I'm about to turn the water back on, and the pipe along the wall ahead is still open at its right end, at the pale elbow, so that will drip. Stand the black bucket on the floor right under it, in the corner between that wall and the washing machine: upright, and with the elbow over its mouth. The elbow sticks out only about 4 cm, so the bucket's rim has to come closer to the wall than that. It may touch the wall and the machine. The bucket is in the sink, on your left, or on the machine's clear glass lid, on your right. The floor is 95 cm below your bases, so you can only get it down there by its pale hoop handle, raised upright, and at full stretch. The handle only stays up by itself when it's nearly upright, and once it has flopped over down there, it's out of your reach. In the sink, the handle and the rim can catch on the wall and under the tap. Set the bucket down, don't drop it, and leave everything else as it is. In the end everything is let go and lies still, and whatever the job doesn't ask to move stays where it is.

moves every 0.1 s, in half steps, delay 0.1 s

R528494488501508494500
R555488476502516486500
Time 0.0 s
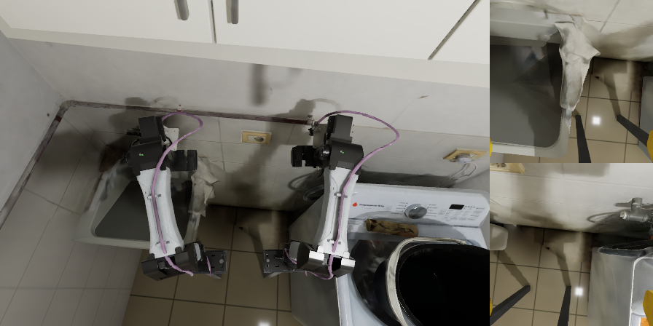C562 R559669346498587549600501502094 L450671345499590544600500503094

R578482466503524479500
R558482469503516481500
R557478461503516479500
R560474457503518479500
R575472448502524475500
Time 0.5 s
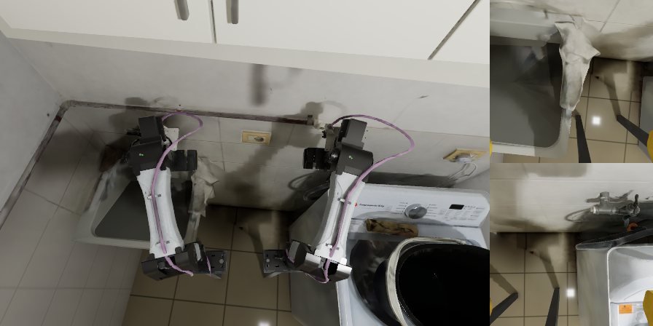C562 R571667342511586550599493489094 L450671345499590544600500503094

R552478458501516482500
R548474454501516480500
R551470448499518480500
R563464436500524476500
R564458428500526476500
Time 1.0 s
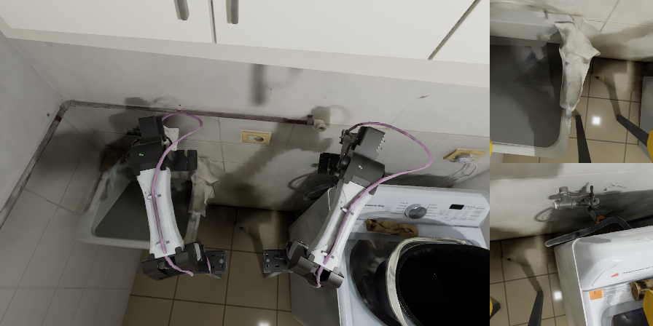C562 R583664334528583548595483474094 L450671345499590544600500503094

R557456423500526474500
R551456423500526476500
R545458420498526476495
R542456417498528476495
R536456420496526476500
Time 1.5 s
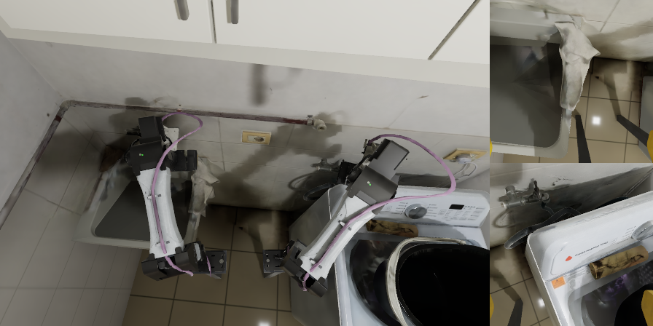C562 R594657320547578541585472456091 L450671345499590544600500503094

R530454417496528476500
R526452415496528476500
R520454416497528478500
R513452415497528478500
R507450414499528478500
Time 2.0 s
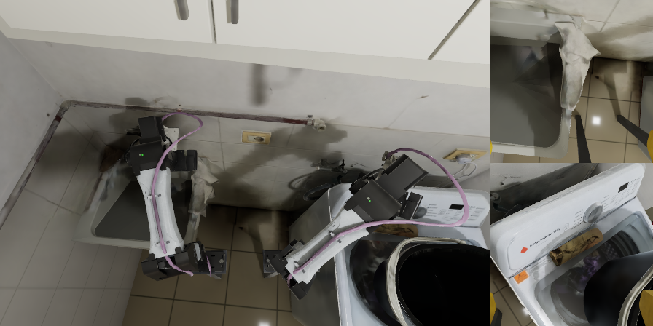C562 R601649305564570530570462440090 L450671345499590544600500503094

R504452419497528478500
R492444410498532476500
R485436403498534474500
R474428395497540470500
R462426398497540468500
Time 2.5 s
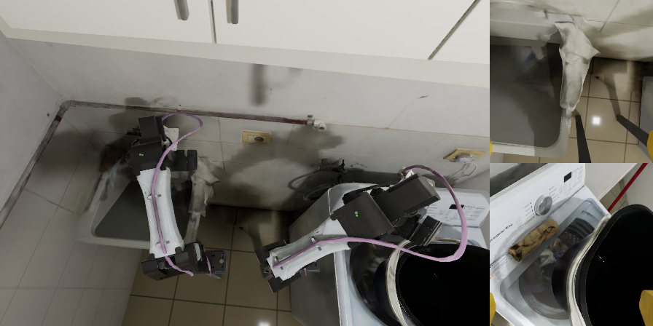C562 R602639287579559513547454425090 L450671345499590544600500503094

R450428410495538468495
R445428415495538468495
R457448446495524479500
R480476473494512489500
R496494501
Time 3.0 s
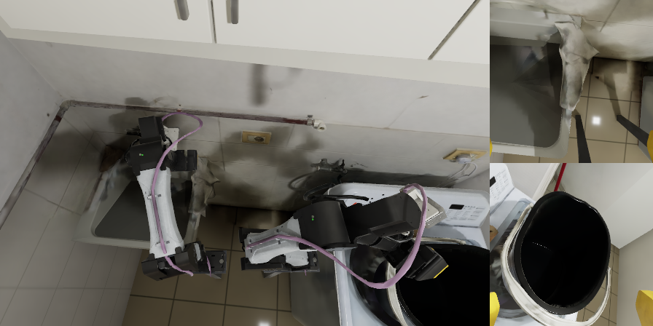C562 R593625270590541489515446417085 L450671345499590544600500503094

R499500504
R499498504
R499498504
hold
hold
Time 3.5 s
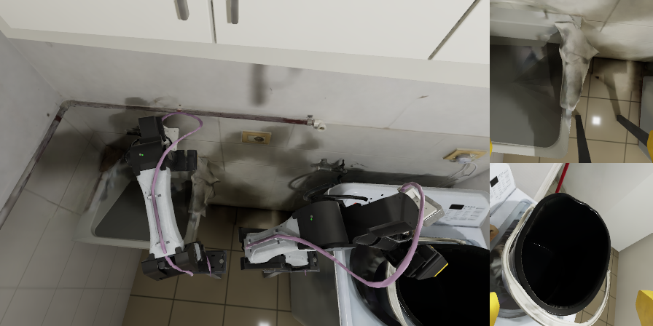C562 R592625270591542491517445418085 L450671345499590544600500503094

R500496498
R500496498
R502496498
R502496498
R502496498
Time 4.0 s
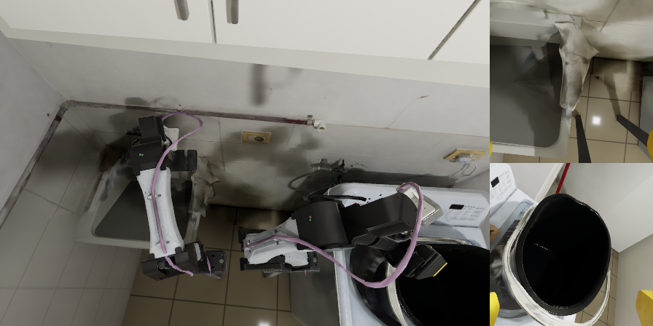C562 R592625270591541491517445418085 L450671345499590544600500503094

hold
hold
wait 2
R502514500514510498500
R507530503528518498500
R509542503540526496493
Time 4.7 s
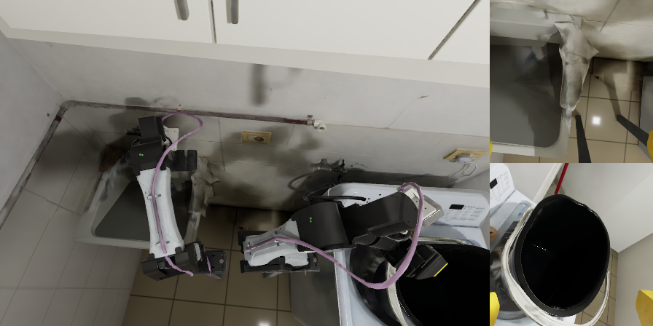C562 R593626271591541492517447417085 L450671345499590544600500503094

R508542489547540493493
R507538483551546490493
R507534483553546488500
R508534485555546488495
R508534487555544488500
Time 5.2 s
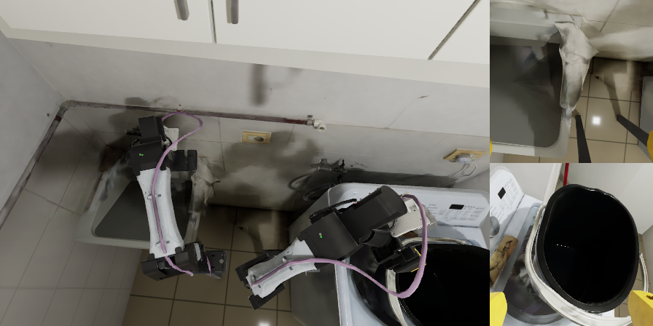C562 R595636273590543489504469405075 L450671345499590544600500503094

R509536491555542490495
R509538493553540490500
R510540497553538490495
R508540499553536490500
R508540499553538488494
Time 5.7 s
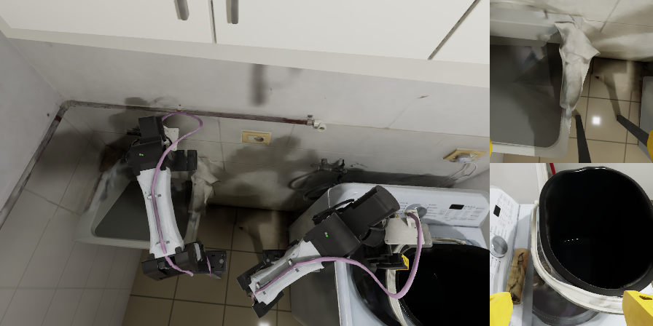C562 R597645273588544483482498402068 L450671345499590544600500503094

R508540497553538488500
R508542497551538490495
R507540495551538490500
R508540497551536490495
R506544497551536490500
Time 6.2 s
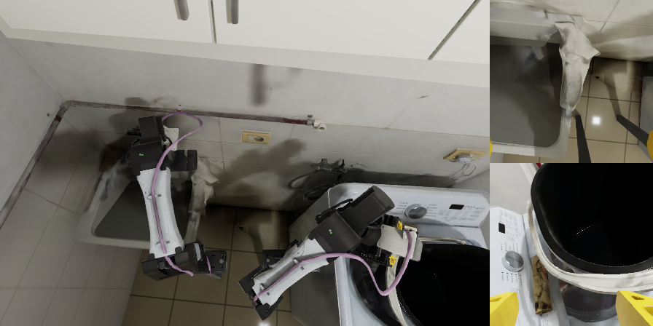C562 R599654274586547479463528411060 L450671345499590544600500503094

R506544499551536490494
R506544499551536490500
R508544499551536490495
R506546497549536493500
R503530495538526494500
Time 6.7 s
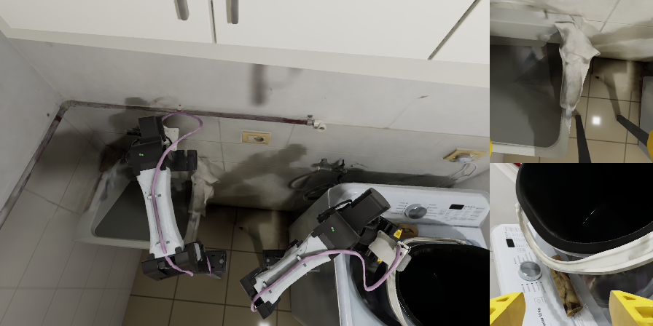C562 R601663275584550477450554432052 L450671345499590544600500503094

R502528500534524495500
R502528502534520495500
R502534502532520497500
R500528500522514499500
R498522500520512499493
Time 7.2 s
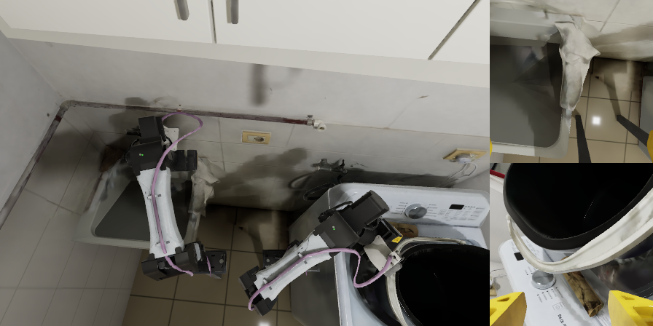C562 R602668275582551475444567452051 L450671345499590544600500503094

R498522500518512501493
R498526500520512501500
R498528500518512501500
R498530500518512501500
R498522498514510502500
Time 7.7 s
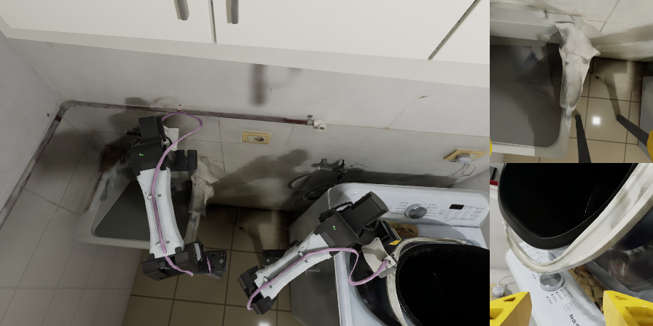C562 R603671276582552476442573464044 L450671345499590544600500503094

R496516499510506502500
R495512497505504503500
R493512497
R493514497
R493514497
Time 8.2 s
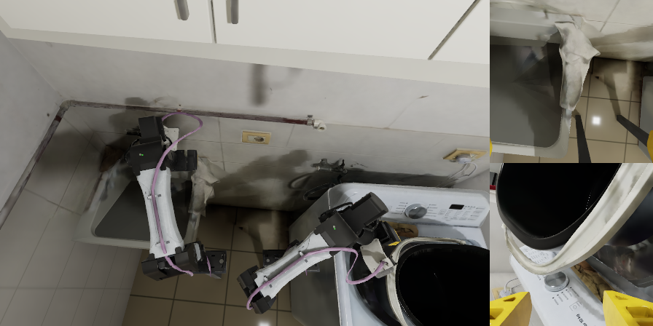C562 R603672276582553476442576470044 L450671345499590544600500503094

R493512497
R493508497
R495506497
R496506499
R498504498
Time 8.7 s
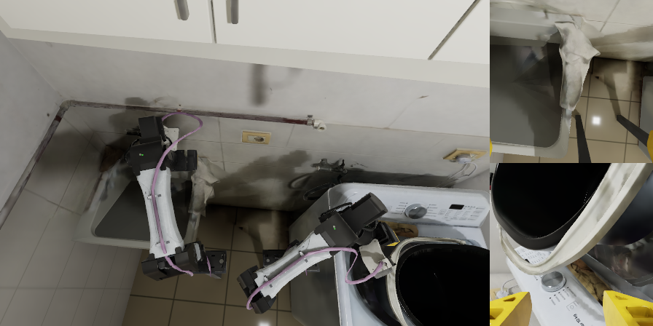C562 R603673276581554476441575471044 L450671345499590544600500503094

hold
hold
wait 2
R513504490510512497500
R525506480517524493500
R539508474527532490500
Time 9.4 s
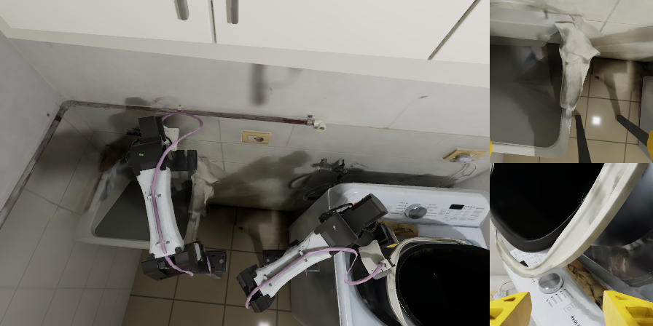C562 R603674274579555473439575473044 L450671345499590544600500503094

R547506479530534487500
R550494484532534485500
R549482487532532483500
R541450490527532480500
R533416489527530476500
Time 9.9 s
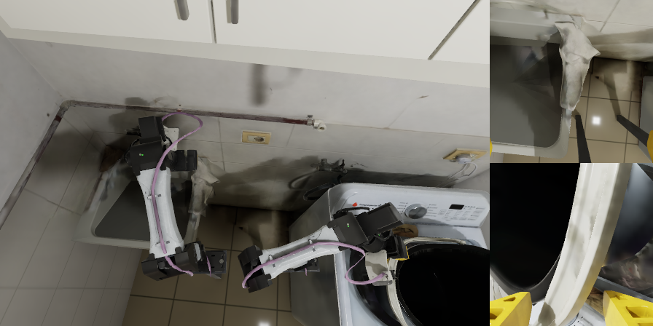C562 R609677268573558463437578500044 L450671345499590544600500503094

R531394489519528479491
R525396480512528486491
R533404477505524493480
R537412474498520500485
R523442480496514501471
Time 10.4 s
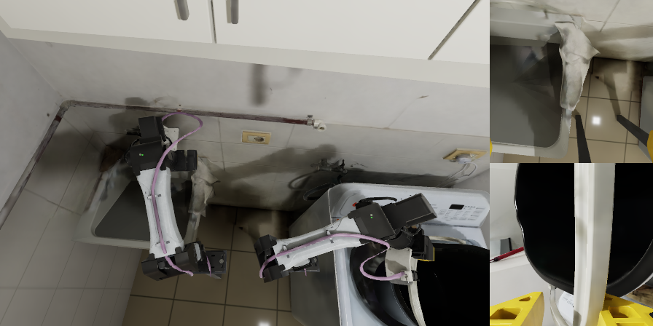C562 R617658267572556459446582517025 L450671345499590544600500503094

R508470487496510501479
R495494491496506503493
R493492491496506501493
R493492491496506501493
R495492491496506501493
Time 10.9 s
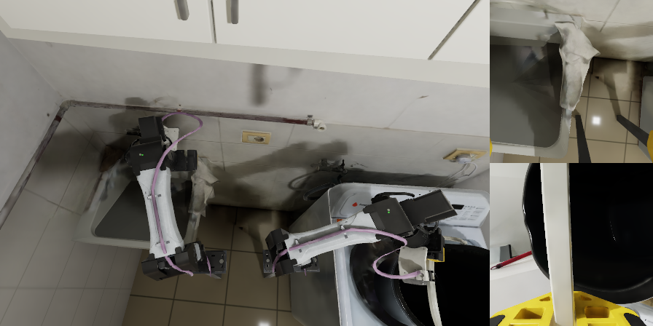C562 R620654266570557457445581518007 L450671345499590544600500503094

R495494491
R497494490
R497494492
R497496492
R497496492
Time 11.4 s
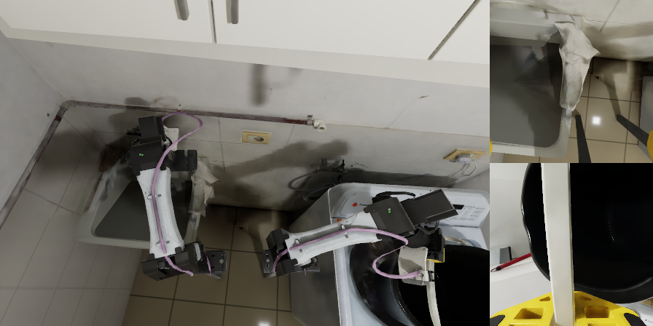C562 R620654265569557456445581519007 L450671345499590544600500503094

R497496492
R497496494
R497496494
R497496494
R499498494
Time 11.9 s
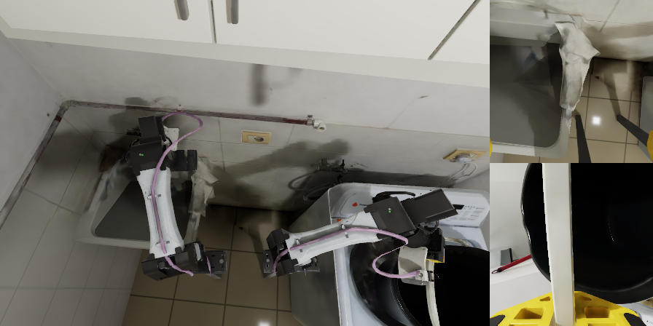C562 R619654265569557455445581519007 L450671345499590544600500503094

R499496496
R499498496
R499498496
R499498496
R499498496
R499498496
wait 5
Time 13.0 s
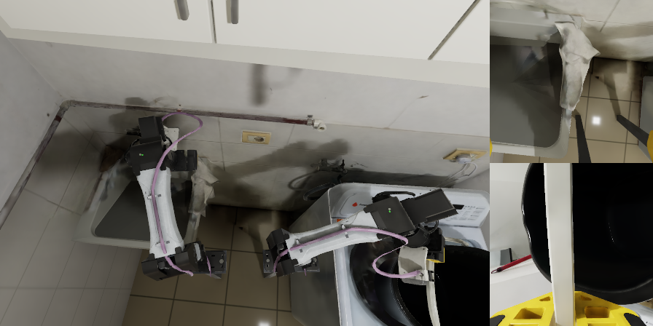C562 R619654265569557455445581519007 L450671345499590544600500503094

R496490476501488506493
R495482456502474512493
R491480439502458514493
R487488443499442518493
R500502462502426516493
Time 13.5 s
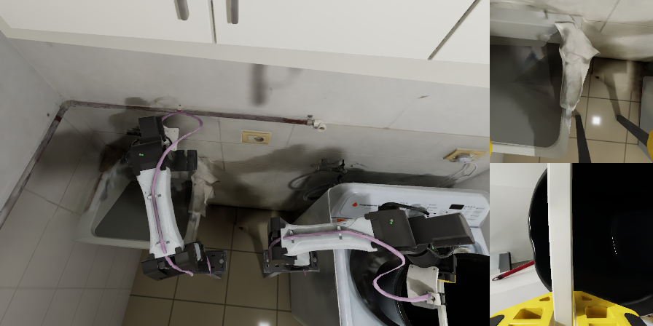C562 R617649252568558454443580516008 L450671345499590544600500503094

R517512479508414513493
R530514483509410509493
R542514484509408507493
R551512490507420505493
R554512498505432503493
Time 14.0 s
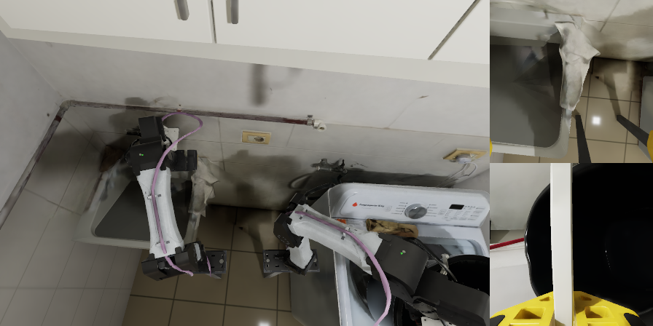C562 R612646235573562471434575493007 L450671345499590544600500503094

R557506514497452505493
R559504517491470509493
R564498523484488513493
R566492520476502514493
R564492510472514512493
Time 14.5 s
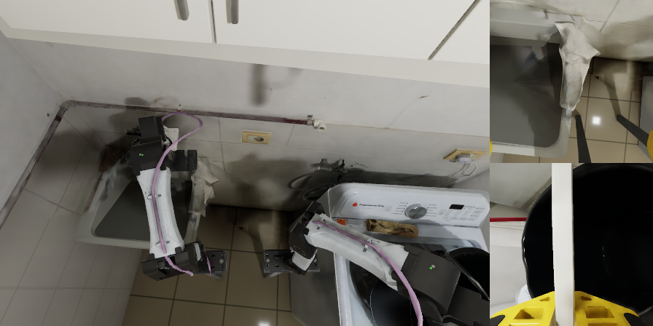C562 R619642234573564474431566470007 L450671345499590544600500503094

R563492503469524511493
R567490500469526509493
R569488502467528507493
R571490503466526503493
R572490509464524501493
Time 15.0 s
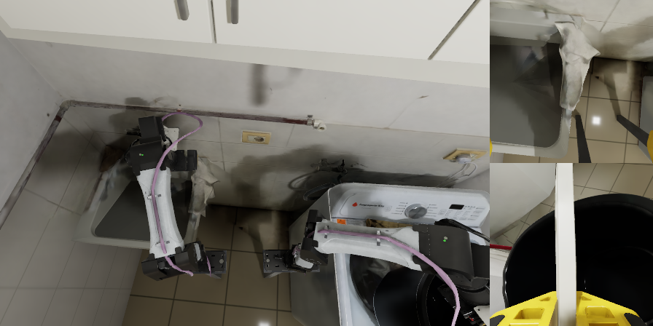C562 R626637237561559447421547461008 L450671345499590544600500503094

R575490513464522499493
R583490516463518497493
R588490517461516496493
R588492521461512496493
R591494527459508494493
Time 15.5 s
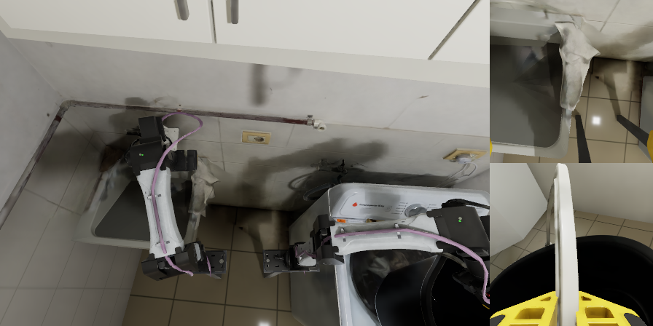C562 R633632238548541422412527460008 L450671345499590544600500503094

R596496530460504492493
R600498533460500492493
R603500539460494492493
R601498539463488494493
R600498535463484497493
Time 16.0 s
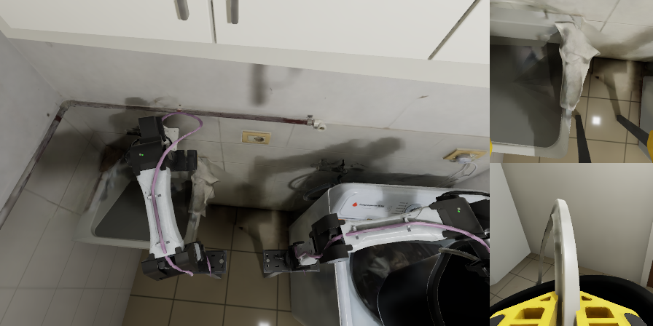C562 R641628242539512409408510462008 L450671345499590544600500503094

R590476533467474499493
R578454535469462499493
R558432538480452491493
R539406543491446479493
R535408545499446468493
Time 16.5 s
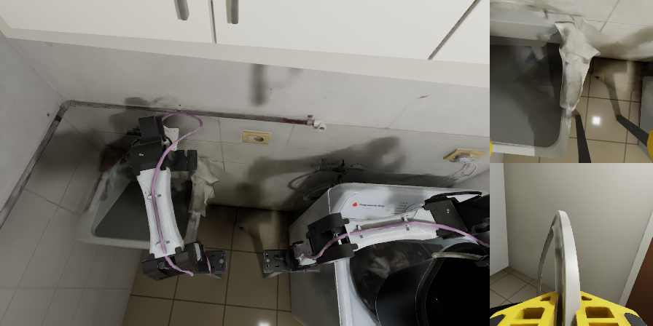C562 R646626244540499408409484461008 L450671345499590544600500503094

R533412544504450461493
R530430540506454459493
R530440538506458461493
R528442536506460463493
R526442537508460460493
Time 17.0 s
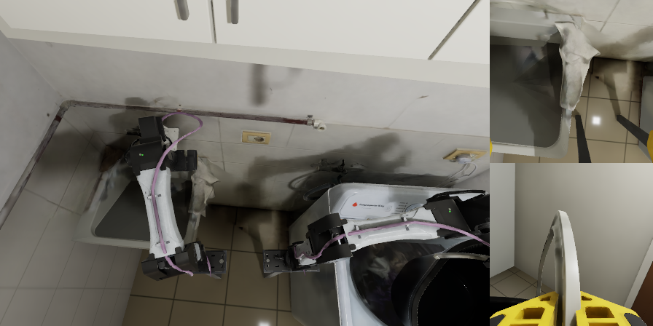C562 R647622245545498411412483456008 L450671345499590544600500503094

R525442535508462462493
R523446529507466465493
R522456525506470471493
R525474520503474477493
R529488520500478488493
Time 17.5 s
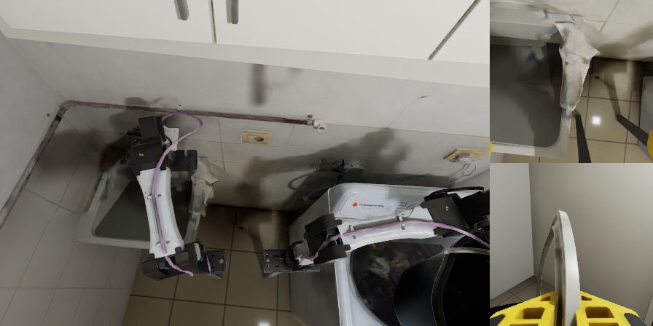C562 R646615247552495415414495449008 L450671345499590544600500503094

R529496518499482494493
R524504513498486500493
R520506509498492502493
R513508504
R508510499
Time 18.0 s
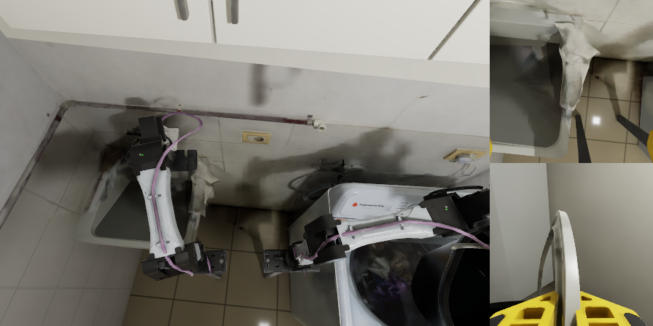C562 R649613250559492420419500441008 L450671345499590544600500503094

R506508499
R506510497
R506508497
R504508497
R502506498
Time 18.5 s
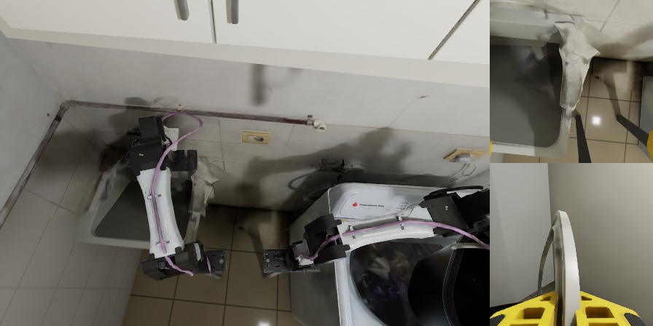C562 R650614250559492420420500441008 L450671345499590544600500503094

R500504498
R500504498
R500502498
R500502498
hold
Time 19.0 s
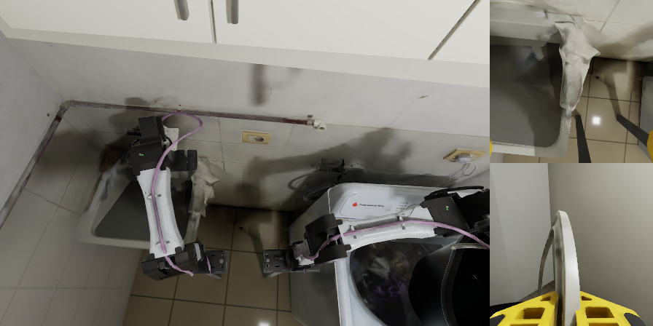C562 R650614250559493420419499441008 L450671345499590544600500503094

hold
hold
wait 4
R483488521496488503493
R464476542495478507493
R448464560491470509493
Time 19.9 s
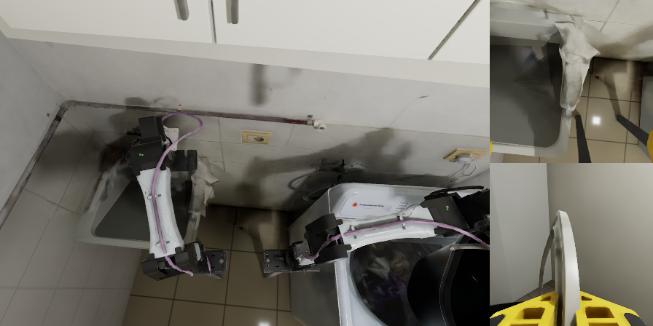C562 R650614251559493420420498441008 L450671345499590544600500503094

R451462548493474505493
R444458545493474505493
R445462549491472507493
R443464561488468514493
R457470549490472512493
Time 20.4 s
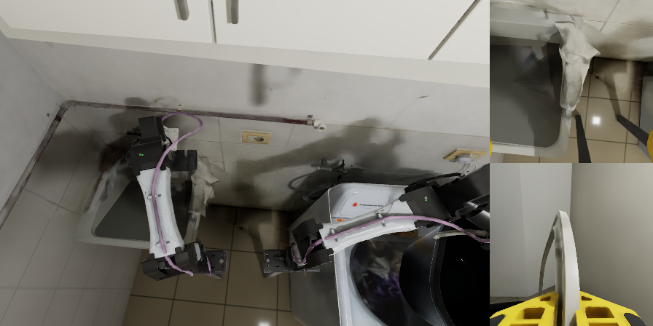C562 R642608261571492431430493429008 L450671345499590544600500503094

R450462544489472508493
R444458545489472508493
R434454557487468508493
R446462543491474505493
R443464537491474505493
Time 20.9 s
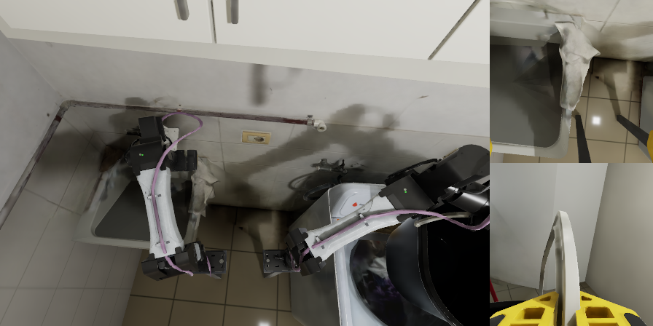C562 R634602273584492446445486418008 L450671345499590544600500503094

R442466541489472506493
R433466555485468508493
R445474539489476506493
R442474529489478506493
R440474529489478506493
